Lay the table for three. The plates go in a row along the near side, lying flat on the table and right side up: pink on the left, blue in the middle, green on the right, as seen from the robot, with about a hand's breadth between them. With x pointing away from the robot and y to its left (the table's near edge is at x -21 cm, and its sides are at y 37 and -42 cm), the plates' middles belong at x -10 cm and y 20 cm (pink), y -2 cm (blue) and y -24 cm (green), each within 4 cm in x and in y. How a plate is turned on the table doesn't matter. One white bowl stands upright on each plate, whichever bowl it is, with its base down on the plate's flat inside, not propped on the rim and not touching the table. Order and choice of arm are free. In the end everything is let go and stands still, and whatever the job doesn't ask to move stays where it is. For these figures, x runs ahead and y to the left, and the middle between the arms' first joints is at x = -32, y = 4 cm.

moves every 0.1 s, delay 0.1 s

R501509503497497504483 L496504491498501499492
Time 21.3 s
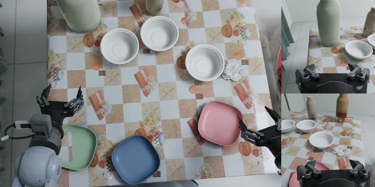C577 R585729286477559577595497530090e617640154 L445726309506555583600501493090e431673156

R502518505493494508483 L493507483497501497492
R507524508491492509469 L488510475495502495484
R506526508490491511478 L487511472493504494488e474479486
R508527508490491511468 L484511471493504494482e470477488
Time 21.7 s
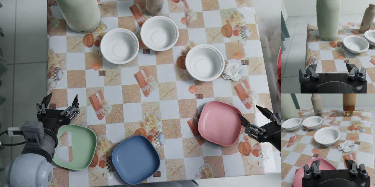C577 R585737289459563566590516541057e623643164 L442730300514561578599492489074e426668152

R508527508490491511478 L486511472493504494488
R508527507489491511484 L486513471492503494482
R508526507489491510494 L484514471492503494488
R508521506492494507500 L484515470492503494482e471475495
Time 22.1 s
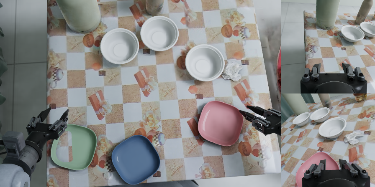C577 R586747291439563548578538550034e628648180 L438735288525566571597480485053e416659148

R507517505495497505500 L484516470492503494487e468474498
R503510501498499502500 L485516470492504494484
R502505501 L485517471492504493490
L485517474492503494494
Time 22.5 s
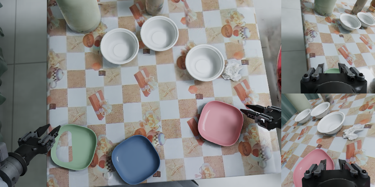C577 R588750292436563544576542550033e629652188 L434741276537570561593467482034e407651147

L486516478493502496500e478482507
L490513483495502496500e478483508
L493513485496503497500
L495513488496502497500
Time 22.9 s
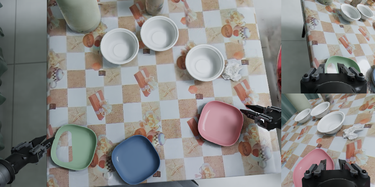C577 R588751292436563544576542550033e629652188 L430746269543572555590460481033e400645149

L496510491497501498500
L496508494498501499500e489493507
L498506496498501499500e487492508
L497508496
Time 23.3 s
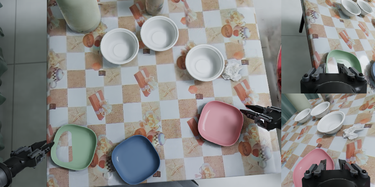C577 R588751292436563544576542550033e629652188 L429749267546572551588457482033e397644151

L499508497499500499500
L499508498
L499506499e493497507
L499503499e493496506
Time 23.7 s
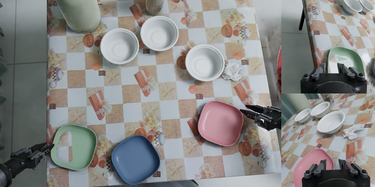C577 R588751292436563544576542550033e629652188 L429751266547572551588456482033e395643153

L498502499
L499502499
hold
hold
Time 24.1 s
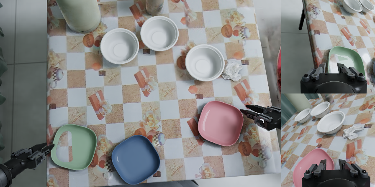C577 R588751292436563544576542550033e628653188 L429752266547572551588456482033e394643154

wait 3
R496508498 L502508499
R492517497 L504517498
R491519495 L506519497
R494516496 L506517498
R497510498499500500492 L504510499499500499492
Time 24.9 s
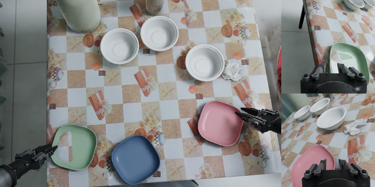C577 R585758291436563544576542550033e626656189 L431759265546572551588456482033e395646155

R498505499499500501492 L503506499499500499492
R500502500500500500469 L501502500500500500470
R500501499500500500473 L501501499500500500474
R500500500500500500485 L501500500500500500486
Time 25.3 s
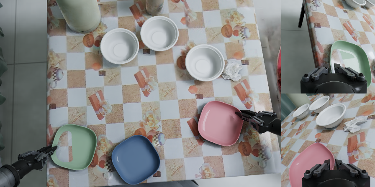C577 R585759291436563544576543550003e625657190 L431760265547573550588456482002e396647155

hold
hold
hold
R499493499 L501493500
R499486499 L501486500
